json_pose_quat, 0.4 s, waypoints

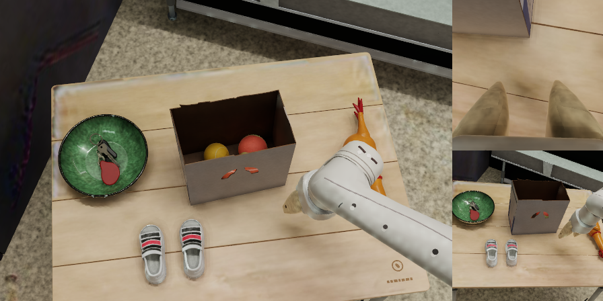R 528 -183 84, 15 11 -98, 12 -99 -10, 67. Camera 199 44 1253, 38 -7 -92, -18 -98 0
{"arm": {"position": [0.528, -0.183, 0.084], "rotation": [0.052, -0.994, -0.056, -0.080], "gripper": 0.067}}

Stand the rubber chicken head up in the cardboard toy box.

{"arm": {"position": [0.499, -0.352, 0.090], "rotation": [0.014, -0.986, -0.065, -0.153]}}
